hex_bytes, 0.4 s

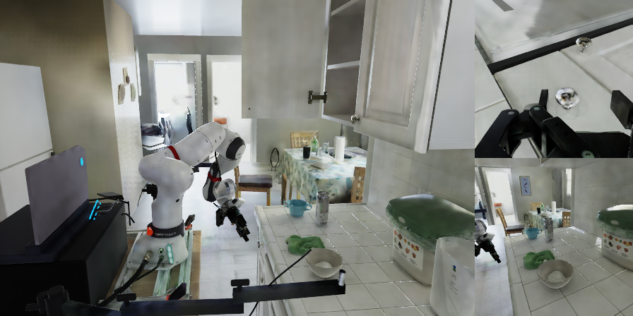R 51 751 1368, 46 49 -74, -4 84 54, 65. Camera 646, 0 24 97, 100 0 0

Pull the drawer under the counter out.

8047FD7FF80C7FB7FE366
